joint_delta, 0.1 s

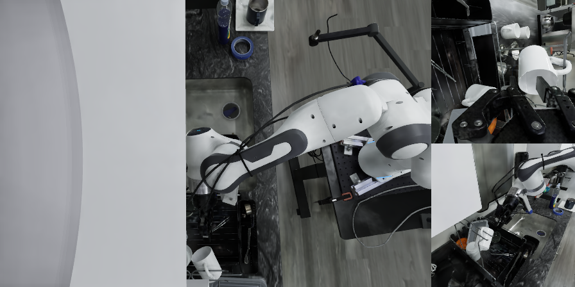R joints -29 41 34 -85 44 116 -12, 724 155 305, 8 86 -50, 21 48 85, 35. Camera 667 31 1205, -1 -18 -98, -99 15 -1

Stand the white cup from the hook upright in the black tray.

R501521500526502509498501
